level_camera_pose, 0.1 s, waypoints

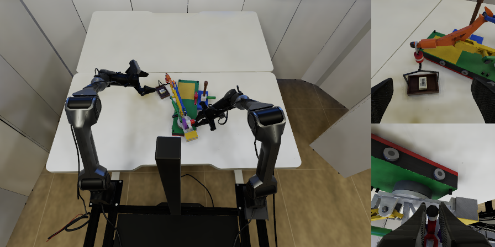R 74 886 512, -65 76 -11, 35 16 -92, 14. L -161 824 706, 78 52 35, 41 0 -91, 99. Camera 968, 2 87 50, 100 -2 0
R519721378435576489535516408014 L460706426578552535541500409099

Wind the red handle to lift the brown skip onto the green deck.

R519722379436576488536516408010 L460706427578552535541500409100
